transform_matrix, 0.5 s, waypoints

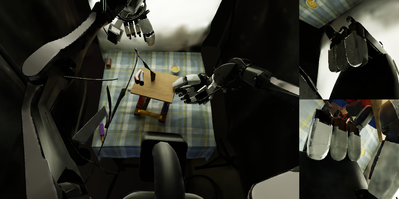R 402 -61 138, 42 91 1, 2 -2 100, 12, tips 45 92 65, 45 54 70, 24 75 6, 38 73 -9, 50 73 -26. L 542 46 242, -11 -76 -65, 83 29 -48, 50, tips 36 -110 74, 38 -34 77, 23 -73 11, 38 -73 -4, 48 -73 -18. Camera -12 25 755, 50 1 -86, 3 -100 1
right matrix: -0.908 0.018 0.418 0.402 0.418 -0.018 0.908 -0.061 0.024 1.000 0.009 0.138; gripper: 0.012; thumb: 0.045 0.092 0.065; index: 0.045 0.054 0.070; middle: 0.024 0.075 0.006; ring: 0.038 0.073 -0.009; little: 0.050 0.073 -0.026
left matrix: -0.555 0.825 -0.108 0.542 0.585 0.295 -0.756 0.046 -0.592 -0.482 -0.646 0.242; gripper: 0.050; thumb: 0.036 -0.110 0.074; index: 0.038 -0.034 0.077; middle: 0.023 -0.073 0.011; ring: 0.038 -0.073 -0.004; little: 0.048 -0.073 -0.018

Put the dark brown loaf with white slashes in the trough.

right matrix: -0.909 0.028 0.416 0.401 0.416 -0.009 0.909 -0.062 0.029 1.000 -0.003 0.137; gripper: 0.019
left matrix: -0.394 0.918 0.038 0.561 0.565 0.274 -0.778 0.111 -0.725 -0.285 -0.627 0.194; gripper: 0.060; thumb: 0.036 -0.111 0.074; index: 0.038 -0.033 0.077
